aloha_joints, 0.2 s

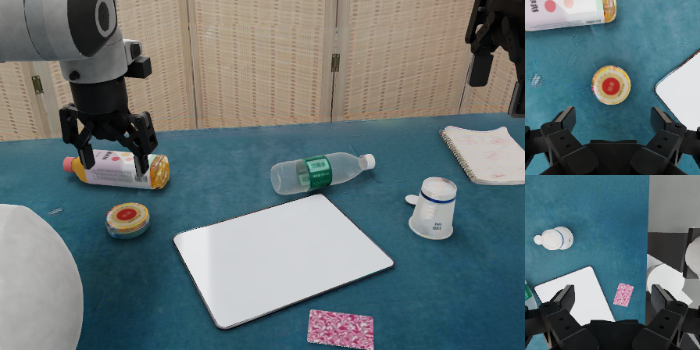R joints 0 -40 -1 -154 -1 112 44, 325 -258 310, -3 0 -100, -100 0 3, 85. L joints 8 11 -10 -134 2 145 -29, 518 220 127, 1 -1 -100, -35 -94 1, 85. Camera -158 51 522, 85 -8 -53, -9 -100 0
[0.132, 0.187, -0.182, -2.337, 0.040, 2.527, -0.506, 1.00, -0.001, -0.701, -0.017, -2.683, -0.016, 1.955, 0.772, 1.00]

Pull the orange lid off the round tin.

[0.115, 0.299, -0.164, -2.297, 0.090, 2.590, -0.589, 1.00, -0.001, -0.701, -0.017, -2.683, -0.016, 1.955, 0.772, 1.00]
